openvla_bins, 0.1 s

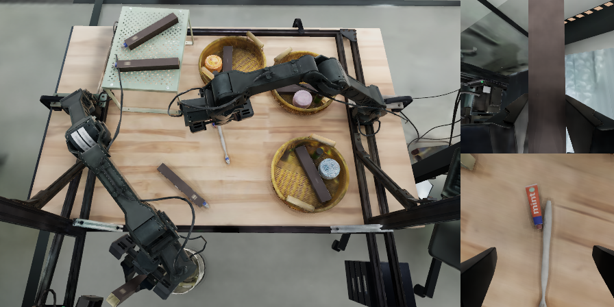R -37 -102 850, -13 8 99, 95 -27 15, 81. L -245 333 694, -50 80 34, 80 58 -18, 27. Camera 854, 0 -34 -94

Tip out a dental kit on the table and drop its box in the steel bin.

129 131 133 128 130 128 125 129 128 128 128 128 128 178
